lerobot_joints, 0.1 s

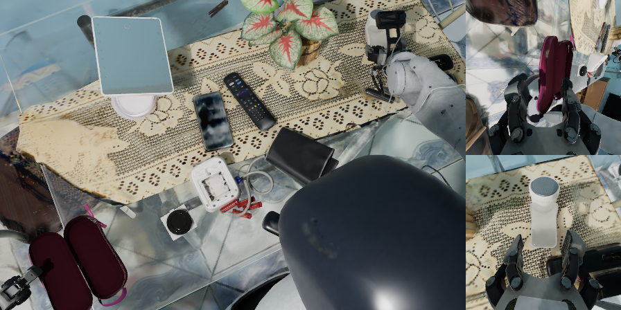R joints -57 -35 59 -67 -26 23 26, 547 -576 42, 68 -34 -65, -42 -91 4, 79. L joints 175 26 -125 -52 -65 -45 -45, 424 491 77, 39 -58 -71, 6 -76 65, 59. Camera 116 134 1200, 29 -16 -94, -49 -87 0
{"right_j1.pos": -57.3, "right_j2.pos": -35.3, "right_j3.pos": 59.1, "right_j4.pos": -67.0, "right_j5.pos": -26.2, "right_j6.pos": 23.0, "right_j7.pos": 26.3, "right_grip.pos": 66, "left_j1.pos": 175.3, "left_j2.pos": 26.2, "left_j3.pos": -125.1, "left_j4.pos": -51.6, "left_j5.pos": -65.3, "left_j6.pos": -45.1, "left_j7.pos": -45.0, "left_grip.pos": 49}

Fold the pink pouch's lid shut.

{"right_j1.pos": -62.1, "right_j2.pos": -30.0, "right_j3.pos": 61.5, "right_j4.pos": -76.6, "right_j5.pos": -23.5, "right_j6.pos": 27.1, "right_j7.pos": 28.1, "right_grip.pos": 67, "left_j1.pos": 175.3, "left_j2.pos": 29.5, "left_j3.pos": -119.7, "left_j4.pos": -54.4, "left_j5.pos": -65.5, "left_j6.pos": -45.5, "left_j7.pos": -38.3, "left_grip.pos": 50}
